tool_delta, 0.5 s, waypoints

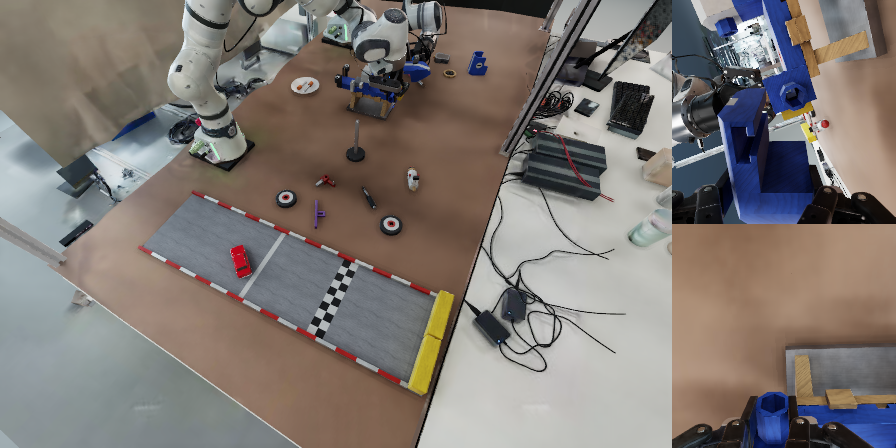R 216 754 1130, 12 96 24, -90 0 43, 29. L 334 715 1269, -34 6 -94, 33 94 -6, 61. Camera 869, -1 83 56, 100 2 0

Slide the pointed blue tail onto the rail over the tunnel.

R499503503499500499471 L508502525504481463461
